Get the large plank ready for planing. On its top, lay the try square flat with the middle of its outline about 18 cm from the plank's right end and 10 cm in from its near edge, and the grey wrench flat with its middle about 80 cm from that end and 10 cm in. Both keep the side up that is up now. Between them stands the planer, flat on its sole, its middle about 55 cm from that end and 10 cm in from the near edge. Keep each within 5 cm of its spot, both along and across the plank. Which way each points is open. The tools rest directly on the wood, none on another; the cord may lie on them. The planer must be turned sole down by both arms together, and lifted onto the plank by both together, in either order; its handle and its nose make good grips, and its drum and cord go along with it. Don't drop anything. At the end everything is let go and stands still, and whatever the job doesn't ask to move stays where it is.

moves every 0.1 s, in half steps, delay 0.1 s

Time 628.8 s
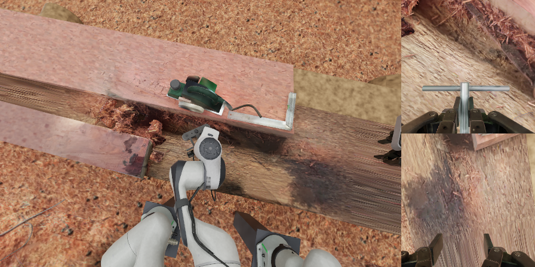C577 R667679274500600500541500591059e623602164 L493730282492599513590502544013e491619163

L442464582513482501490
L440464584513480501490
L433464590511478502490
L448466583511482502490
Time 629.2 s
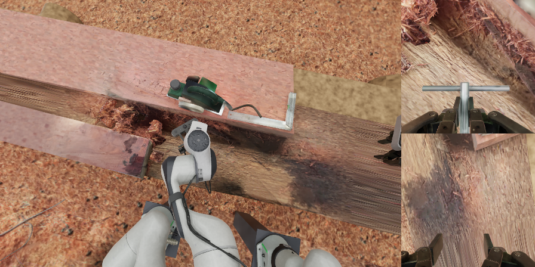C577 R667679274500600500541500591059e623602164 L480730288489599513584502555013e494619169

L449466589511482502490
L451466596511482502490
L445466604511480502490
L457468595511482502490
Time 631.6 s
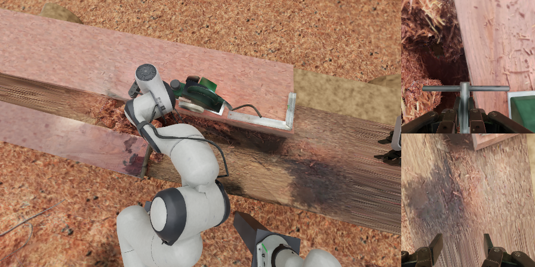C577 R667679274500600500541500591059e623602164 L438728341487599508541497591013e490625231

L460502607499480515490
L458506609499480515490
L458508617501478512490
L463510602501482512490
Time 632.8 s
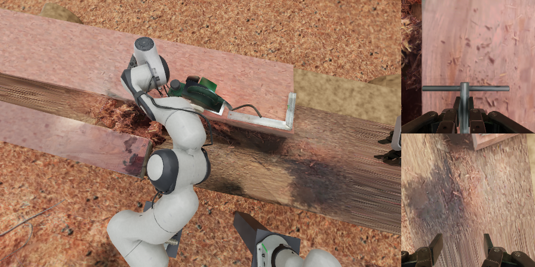C577 R667679274500600500541500591059e623602164 L428735368482598504523500597013e481644255

L493542526501496506490
L491536526503496505490
L490536529503496505490
L488536529505496505490
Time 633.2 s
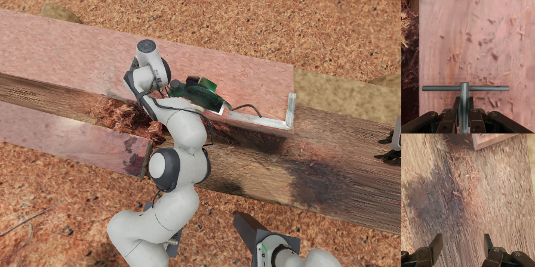C577 R667679274500600500541500591059e623602164 L429738367482598503523502597013e481646256

L488538531505496505490
L486534532505496505490
L486530530506498507490
L486524530506498507490
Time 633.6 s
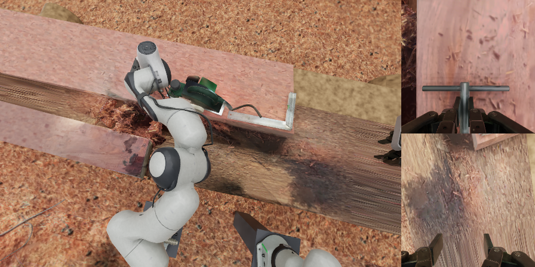C577 R667679274500600500541500591059e623602164 L429741367483598502522502598013e481647256

L488520531506498507490
L488520529505498505490
L488520529505498505490
L489520525503498505490
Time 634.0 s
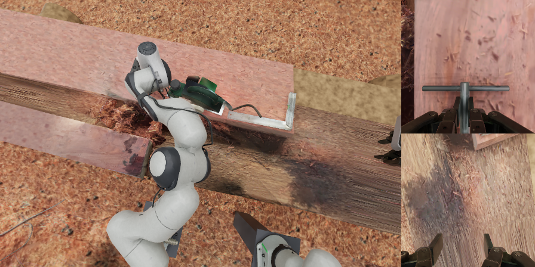C577 R667679274500600500541500591059e623602164 L429741368482598503522501598013e481648257

L492516518
L496508511
L499500506
hold
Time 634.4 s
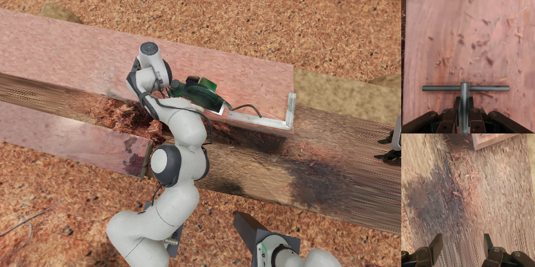C577 R667679274500600500541500591059e623602164 L427744371480598504522500598013e480651258

hold
L499500496
L499500496
L499500496
L499500496
L499500496
L499500496
L499500496
L499500496500498500540
L499500496500498500540
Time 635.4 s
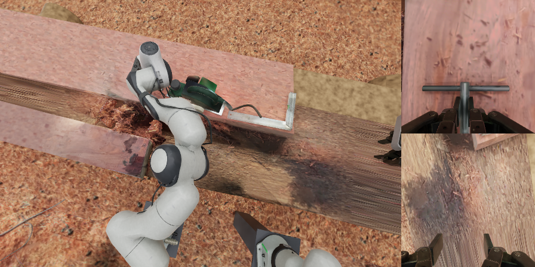C577 R667679274500600500541500591059e623602164 L427744372479598505521500598013e480651259

L499500496500500500540
L501500496500500500531
L503500495500500500517
L505498497
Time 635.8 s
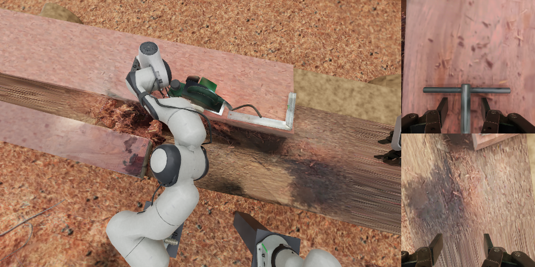C577 R667679274500600500541500591059e623602164 L427744371479598504521500598052e480651259

L505498497
L505498497
L505498497
L505498497
L503498497
hold
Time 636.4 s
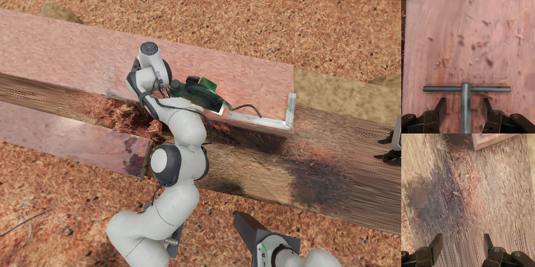C577 R667679274500600500541500591059e623602164 L427744371479598504521500598054e480651259

hold
L505464497
L511432496
L520392477
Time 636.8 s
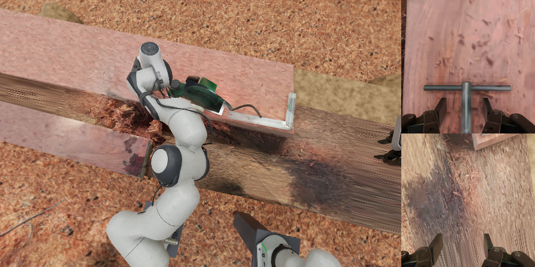C577 R667679274500600500541500591059e623602164 L427743371479598505521500598054e481650258

L525364456
L524354421
L517358396493500497500
L513380387493500497500
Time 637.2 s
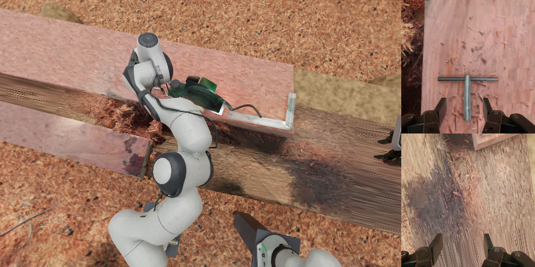C577 R667679274500600500541500591059e623602164 L430721367478597507520497598054e485641250

L509400388493502495500
L505440417491504498500
L500470445491506498500
L498490472492506500500
